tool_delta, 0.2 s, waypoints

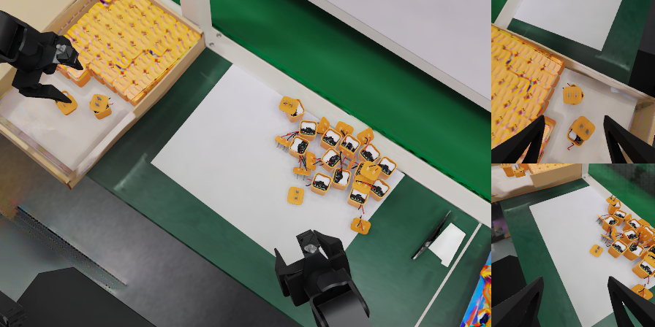R 88 1247 239, -34 59 73, 91 -1 42, 69. L -313 1254 536, 55 82 -14, -25 0 -97, 63. Camera 1394, 0 96 29, 100 0 0

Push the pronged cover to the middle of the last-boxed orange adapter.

R500500500500500500501 L496501498506501492501
